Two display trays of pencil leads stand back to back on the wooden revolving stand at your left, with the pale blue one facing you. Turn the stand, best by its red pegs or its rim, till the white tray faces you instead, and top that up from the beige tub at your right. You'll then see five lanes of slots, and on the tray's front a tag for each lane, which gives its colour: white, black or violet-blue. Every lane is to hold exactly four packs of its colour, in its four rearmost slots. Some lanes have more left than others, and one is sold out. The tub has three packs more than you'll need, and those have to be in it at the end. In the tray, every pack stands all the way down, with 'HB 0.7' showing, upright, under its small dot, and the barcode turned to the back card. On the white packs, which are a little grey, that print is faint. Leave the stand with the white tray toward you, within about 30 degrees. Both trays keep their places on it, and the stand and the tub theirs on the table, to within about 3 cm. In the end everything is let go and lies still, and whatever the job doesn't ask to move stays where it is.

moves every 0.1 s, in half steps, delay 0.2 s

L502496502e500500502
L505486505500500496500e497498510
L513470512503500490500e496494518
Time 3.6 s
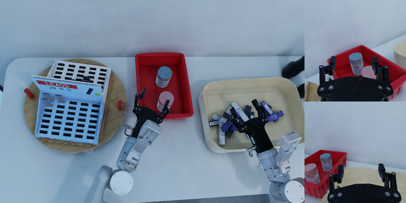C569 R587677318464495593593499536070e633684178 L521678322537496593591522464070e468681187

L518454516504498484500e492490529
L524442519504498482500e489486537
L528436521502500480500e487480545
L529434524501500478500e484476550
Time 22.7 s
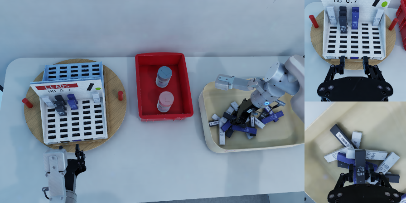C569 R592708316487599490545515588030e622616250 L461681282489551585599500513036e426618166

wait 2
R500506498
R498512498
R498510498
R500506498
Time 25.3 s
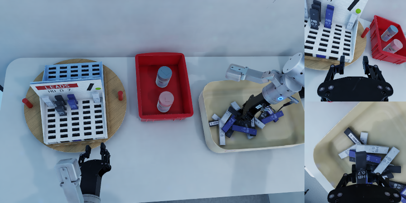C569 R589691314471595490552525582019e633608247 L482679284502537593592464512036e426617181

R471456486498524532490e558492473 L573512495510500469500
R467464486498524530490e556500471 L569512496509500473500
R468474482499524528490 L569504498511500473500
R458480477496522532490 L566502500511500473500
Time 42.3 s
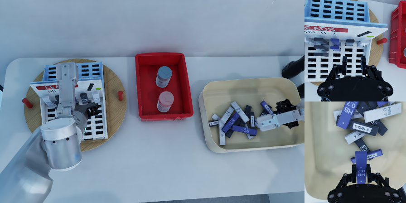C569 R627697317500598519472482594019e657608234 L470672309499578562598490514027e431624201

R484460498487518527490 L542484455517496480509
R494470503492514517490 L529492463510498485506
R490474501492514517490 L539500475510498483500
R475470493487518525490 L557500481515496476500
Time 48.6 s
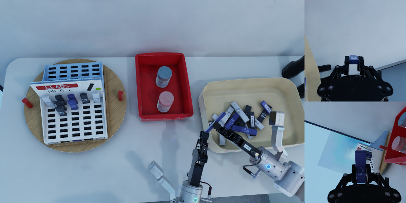C569 R560670300417488555509594534019e667643214 L554673293519464591492407465019e476683192

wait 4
R500500500500500500514
R500500500500500500513
R500500500500500500510
hold
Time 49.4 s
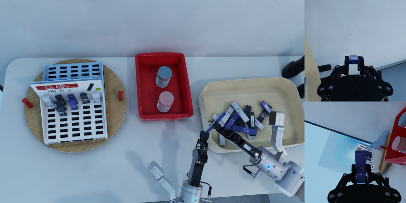C569 R560670300418488555509594534030e667643214 L554673293519464591492407465019e476682192

hold
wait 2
R524504483 L480508483500500502490
R550508466 L458516465498500504490
R543512477 L465516472
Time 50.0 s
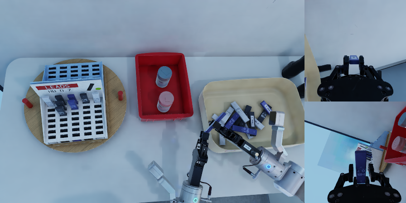C569 R561669299417487555508594534031e668642212 L553673292520464591492407465019e474682191

R544514485499500492500 L457508491490502517490
R556510485501496488500 L439500501484504528490
R547508494501498492500 L451492502493502521490
R545508513502498484500e512486481 L453490504491504521490
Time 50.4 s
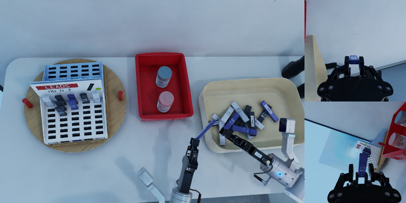C569 R570672294416490553511593534031e672639208 L544676289524474593502404473019e463677188

R552510522501494474500e512482483 L447494506484506528490
R570510535504496470500 L428486509486506535490
R568508538506496468500 L428486509484506536490
R564504540506494468500 L426488509484504536490
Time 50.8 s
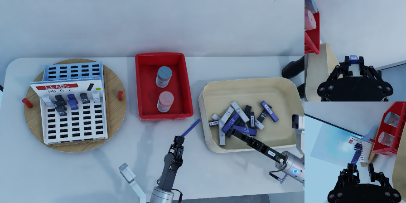C569 R580675296413503550523591535031e675634204 L533675291531488594519403482019e447665189

R562502540506494470500 L428484509486504537490
R560502539505496472500 L428486511484506536490
R558502537503496472500 L426484513484506534490
R556502535503496472500 L424482513486504535490
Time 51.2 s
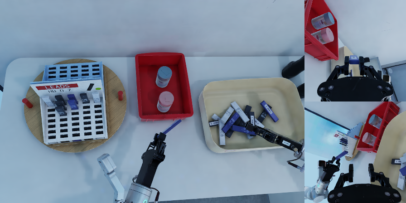C569 R591677302413520545539583539031e675631205 L520675292535511593542410494019e435648187

R556500537505496474500 L424484511486504537490
R550500534505494474500 L426484513484504534490
R549500532505494476500 L426482513484504534490
R547500532505496476500 L428482513486504535490
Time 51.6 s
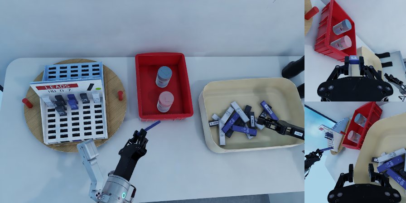C569 R601679308416536541553573543031e675628208 L506674294534532588563422504019e428633183

R547504530503496476500 L428482515486504535490
R543500529503494478500 L430484516486502533490
R541500529504496480500 L432482516488502531490
R539502527504496480500 L436486512486504529490
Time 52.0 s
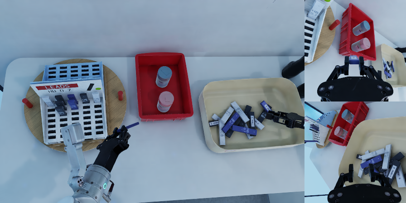C569 R610681313422549538562563547031e673627211 L492673295527550582580441510019e426626180

R540506523503494478500 L436486512486502529490
R537506525503494478500 L440484515489502527490
R533508524503496476500 L446486514489504525490
R530514520503496476500 L450488512489504523490
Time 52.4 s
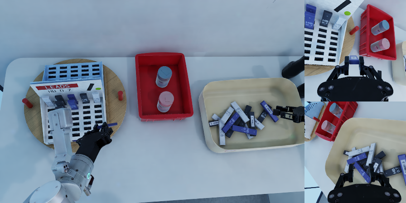C569 R619683317430561536570550551031e671625216 L478672297516565574592462513019e426624181

R528514518503494476500 L452488512489502523490
R526518515503494476500 L454490513489502523490
R522518515503494476500e490502515 L458490513489504521490
R521520511503494478500e490504513 L464494518490504519490
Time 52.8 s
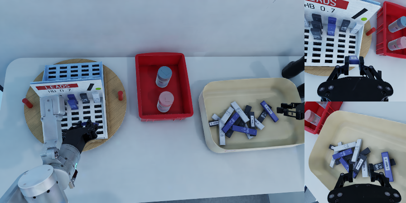C569 R624687320438571534575539554031e669624219 L470671298507573568597478514019e426624184

R515520508502494480500 L465496522490502517490
R515524506502494480500 L475502527490502513490
R513520508502496480500 L480506530491502511490
R513520508502496480500 L488510529491502507490
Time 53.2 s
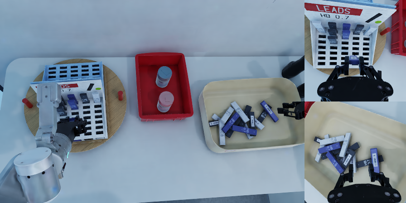C569 R628693321450580533577525559031e667624222 L462672302498579561599492513019e428626191

R509518505502494482500 L492510529491502505490
R507516505502496484500 L495510528491500505490
R509516507502496484500 L497510526494500503490
R505508505501498490500 L500506514
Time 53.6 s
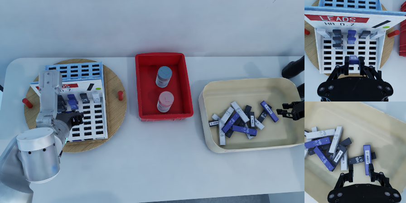C569 R630696322458585532578515561031e666624223 L459674307495583556599497513019e430628197

R503506504503498492500 L499506512496500502490
R508508503503498492500 L496508514
R506506503501498492500 L500506514496502502490e506490517
R506508503501498492500 L499506512e504486515
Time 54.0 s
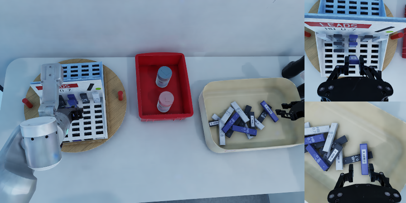C569 R631699322463587532578510562031e666623224 L459675310495584554599498513019e432629202

R505506505501498492500 L498502514498500502490
R506506503501498494500 L497502510
R505504505501498494500 L499504508496502502490
R507506505501498492500 L499504510
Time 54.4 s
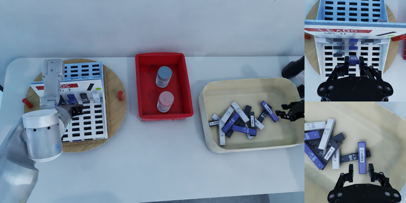C569 R632701323467589531577506564031e665623225 L459676312494585552599499512019e433628205

R503502504 L501502508
R504498502
R504498502
R504498502
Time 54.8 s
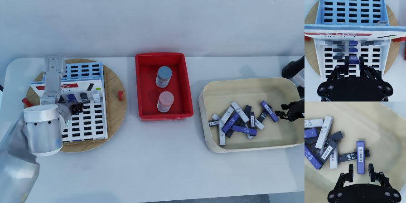C569 R633701323469590531576504564031e664623226 L458676313494586551599500512019e434628206

R504498502
R504498502
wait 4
R498506502
R496510503
R494514501
R494516499
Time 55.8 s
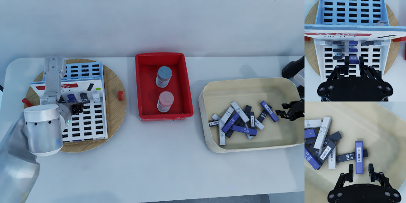C569 R633701324470590532577503564031e664624226 L458676313494586551599500512019e434628206

R494518501
R494516501
R494516501 L500504502500498502490e500486504
R494516501 L499508506e501484506
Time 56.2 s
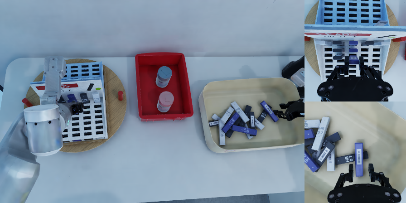C569 R632704324470590532576503564031e663625227 L459677313494586551599500512019e434627207

R494516501 L497504506
R494518499 L495502505
R496518500 L500508502
R496516498 L500508500
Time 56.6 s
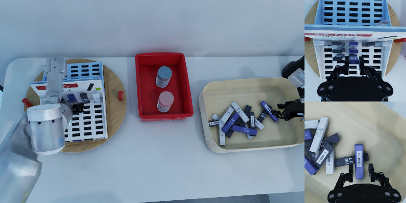C569 R631707325470590532576503564031e662626228 L458678314493586551599501512019e434626207

R496516498 L500512500
R496520498 L500512500
R496518498 L500512500
R496518498 L500512500
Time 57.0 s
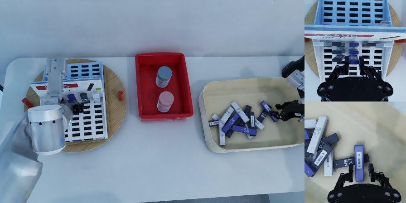C569 R631709325470590532576503564031e661627228 L458680314493586551599501512019e434626207

R496518498 L500514500e500492502
R497518496 L500516498e500490502
R498516496 L496510500
R498516498 L498510502
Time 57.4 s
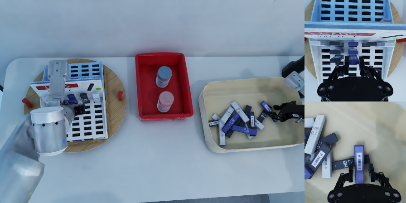C569 R631712325470590532576503564031e661628229 L459683314493586551599501512019e434626207

R496512498 L498508502
R497508496 L498510500
R496504498 L500510500
R496504498 L500514500
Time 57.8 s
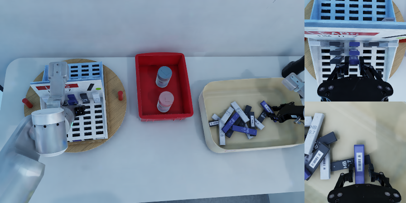C569 R631713325470590532577503564031e660629229 L458684314493586551599501512019e434626207

R496504498 L500514500
R500500500 L500500500
R500500500 L500500500
hold
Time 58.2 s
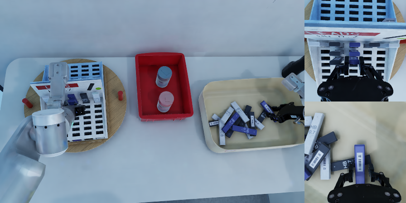C569 R631713325470590532577503564031e660629229 L458685314493585552599501512019e434626207

hold
hold
hold
R500504500 L500502500502500500514
R500508500 L500502500502500500508
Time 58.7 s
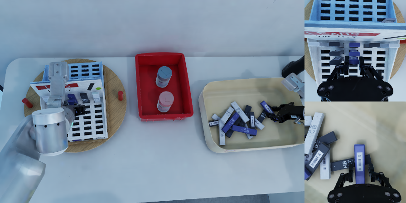C569 R631714325470590532577503564031e660629229 L458685314493586551599501512019e434626207

R500508500 L500502498500500500505
R500506498
R500502498500500500479
R500502498500500500479
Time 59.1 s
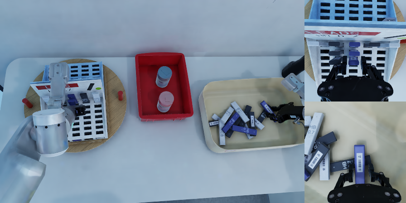C569 R631714325470590532576503564031e660629229 L458686314493586551599501512027e434626207

R500502498500500500486
R502502498500500500492
R500502498500500500492
R500502498500500500492
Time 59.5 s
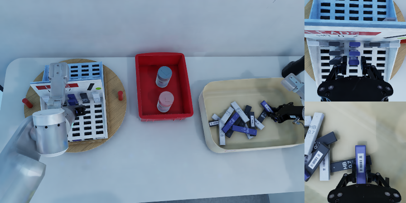C569 R631714325470590532576503565019e660629229 L458686314493585551599501512027e434626207

hold
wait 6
R502472496 L501478490
R507442495 L502456482502502500500
R496412498503494504490 L509434461512510497500
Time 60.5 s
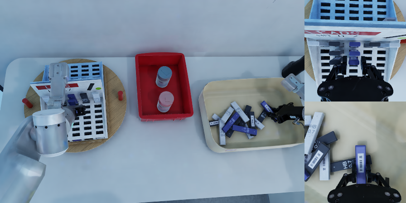C569 R631714324470590531576503565019e661628228 L458685313493586551599501513027e433626204

R484402500505488507490 L516426437521514496500
R472410499505484509490 L517444444519514496509
R466420498507480511490 L521468458513514495509
R462428497507480511490 L524480467511514495506
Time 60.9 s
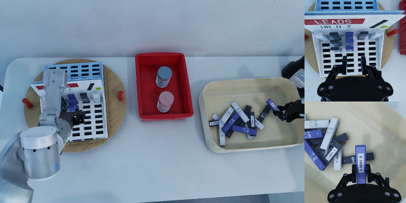C569 R627696322461588529570507571019e664622226 L463671304501579562600497502032e428622193

R478450499505488507490 L515488478508508497500
R468458496505486507490 L526494485506510497500
R451458488505482511490 L548494488509518495500
R455462492503484508490 L544496489507516495500
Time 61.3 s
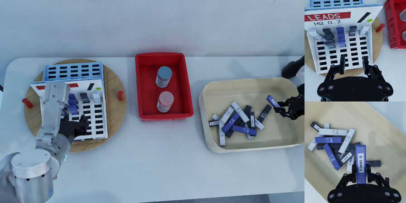C569 R621688320454585527562509578019e665620225 L467668300507575566600495495035e426620186

R453472488503486508490 L544500489505516495500
R439478485505484509490e500510500 L555500493507520493500
R453484488503488506490 L541502493505514495500
R454492484503490506490 L541506493505514495500
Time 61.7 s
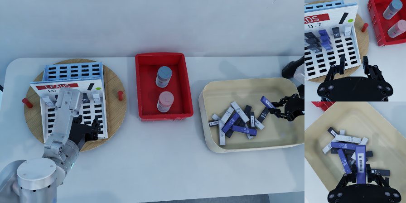C569 R610683317446581523552511585019e665619225 L477667299520570568598491481035e426620184

R440494479503486508490 L553502492507520493500
R429494473503484510490 L562504489507522493500
R430494475503484508490 L561504491507520493500
R430492477503484508490 L561506491507520493500
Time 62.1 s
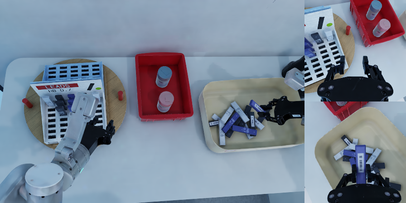C569 R600682313440578519544513589019e665621226 L487666297531565569594488468035e426621184

R432492480503484508490 L560504491507522493500
R436492480503486508490 L558504491505520493500
R438492478503486508490 L555504493505518493500
R440494479503486508490 L555504493507518493500
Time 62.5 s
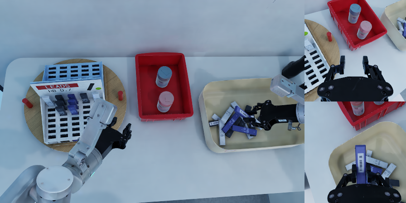C569 R587681308434574514534513593019e663623227 L499666296544560567588486454035e426622186

R442494481503488508490 L553504492507518493500
R444494481503488508490 L550504490505520493500
R446492481503488506490e485520510 L547504492505520495500
R448494484501488506490e484520512 L543504495507520495500
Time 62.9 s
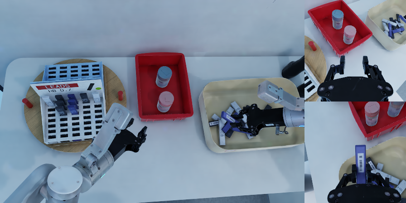C569 R576681304429570509525513596019e661625229 L510665295556553563580484442035e427623188

R450494482501486508490 L543504495507520493500
R454496484503484508490 L539506497507520491500
R457494487503484508490 L539504497507522491500
R459496487503484510490 L537506496507522493500
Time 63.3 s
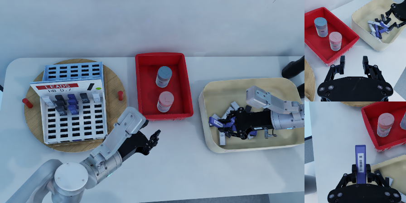C569 R566680300425566503515513598019e658628231 L518665294568546557569485430035e428625192

R461496489503484510490 L535504496507522493500
R465498490503484508490 L533504496507522491500
R465496490503484508490 L531504498509522491500
R467496490503484508490 L529506497509522493500
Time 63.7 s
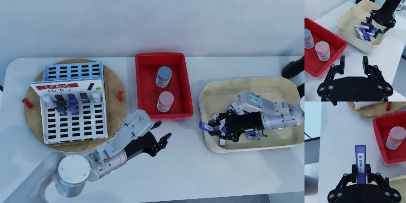C569 R558679297420560494501512599019e654630234 L526665292580538546554487417035e430628197

R469498490503484508490 L527506497507522493500
R473498493503486508490 L524504499507522493500
R475500493503488508490 L522504501507520493500
R484500496502492504490 L514504502502510496500
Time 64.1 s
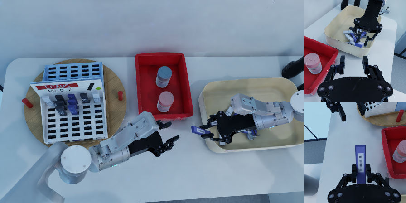C569 R552678295417554486490510599019e650631237 L532665291589530534539490408035e432630201

R486498496502492504490 L512506499502508496500
R486496498503492504490 L514504498504512497500
R488498499502494502490 L512504499502510496500e510500519
R488498499502494504490 L512502501502508496500
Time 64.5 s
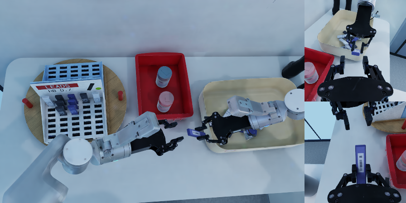C569 R550678294416552482485509598019e647632238 L534665291592527529532492406035e434632204

R486496498503492504490e487488510 L512500499504510497500
R488498499502494502490e491484511 L510502501502508498500
R490494501502496502490 L508502501502508498500
R490492501503494504490 L510500501504510497500
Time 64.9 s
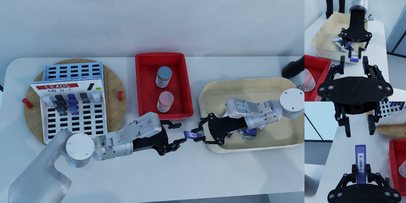C569 R547679293416550479480508598019e645632240 L536665291594524523525493403035e436633208

R492494501 L508502501
R496498502 L504504502
hold
hold
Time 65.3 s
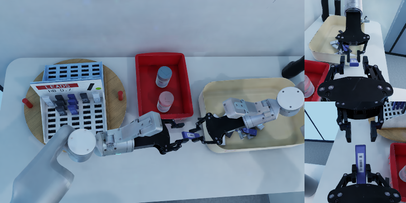C569 R546678293416549477478507597019e644631241 L537665291595523520522495403035e437633210

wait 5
L504508498498500502494
L506516499500500504494
L506518499500500504495
L506514499
L506514499500500502500
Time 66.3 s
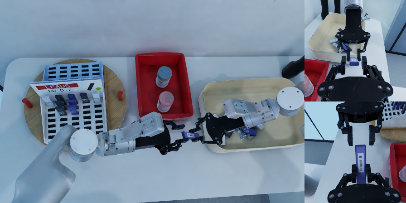C569 R546678293416549477478506597019e644631241 L538667291595525520521495402030e437634210

L506516499
L506514499500500504500
L502508500
hold
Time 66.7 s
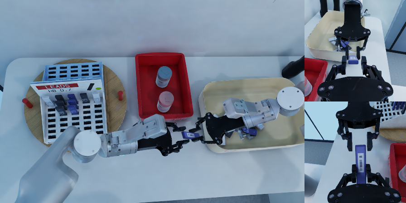C569 R546678293416549477478506597019e644631241 L539670290594526519522495402029e438634211

L500498500500500500480
L500498500500500500480
L502498500500500500487
L502498500500500500491
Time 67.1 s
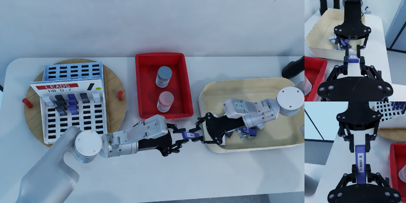C569 R546678292416549477477506597019e644631241 L539671290594527520522495403019e438634211

L500498500500500500491
L500500500500500500491
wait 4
R500500502500502500514
R500500502500502500513
R500500500498500500510
